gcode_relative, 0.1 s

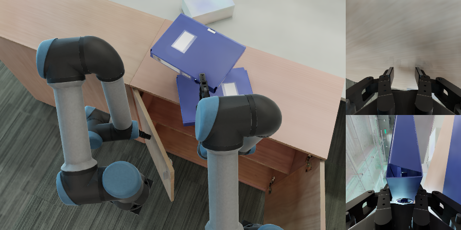R 479 151 166, 89 46 2, 4 -3 -100, 34. L 269 326 -131, 19 -82 -54, -18 -57 80, 40. Camera -133 15 1213, 37 16 -91, 39 -92 0

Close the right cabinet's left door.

T1 G91 G1 X-0.4 Y-0.2 Z0.0 A0.1 B-0.1 C0.0 S0.0
T2 G91 G1 X10.9 Y-7.1 Z0.9 A-0.3 B0.0 C2.2 S39.8
